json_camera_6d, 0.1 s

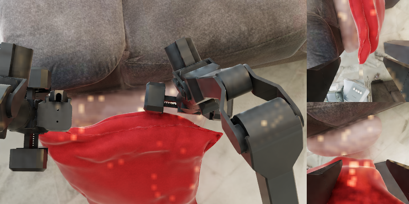R 67 15 1009, -11 19 97, 99 13 9, 86. L -212 43 865, 12 18 98, -1 98 -18, 86. Camera 991, 0 -23 -97
{"right": {"position": [0.067, 0.015, 1.009], "rotation": [0.106, -0.973, 0.206, 0.988, 0.125, 0.085], "gripper": 0.086}, "left": {"position": [-0.212, 0.043, 0.865], "rotation": [0.992, -0.012, -0.122, -0.010, 0.984, -0.178], "gripper": 0.086}}

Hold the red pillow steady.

{"right": {"position": [0.067, 0.015, 1.009], "rotation": [0.107, -0.973, 0.206, 0.989, 0.126, 0.083], "gripper": 0.086}, "left": {"position": [-0.212, 0.043, 0.865], "rotation": [0.992, -0.012, -0.122, -0.010, 0.984, -0.178], "gripper": 0.086}}
